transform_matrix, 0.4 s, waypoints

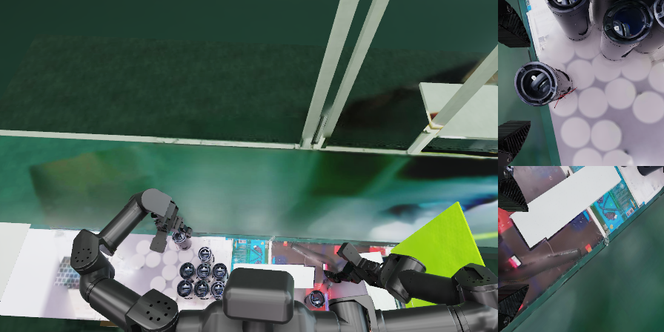R 250 -317 213, 33 38 -86, 77 -64 0, 85. L 378 322 178, 0 0 -100, 24 97 0, 86. Camera -4 28 1489, 48 -1 -88, 1 -100 1
right matrix: 0.555 0.765 0.326 0.250 0.663 -0.644 0.382 -0.317 0.502 0.004 -0.865 0.213; gripper: 0.085
left matrix: -0.970 0.241 0.000 0.378 0.241 0.970 0.004 0.322 0.001 0.004 -1.000 0.178; gripper: 0.086

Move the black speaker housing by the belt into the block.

right matrix: 0.554 0.767 0.325 0.250 0.663 -0.642 0.384 -0.317 0.503 0.003 -0.864 0.213; gripper: 0.086
left matrix: -0.970 0.241 0.001 0.379 0.241 0.970 0.002 0.321 0.000 0.003 -1.000 0.149
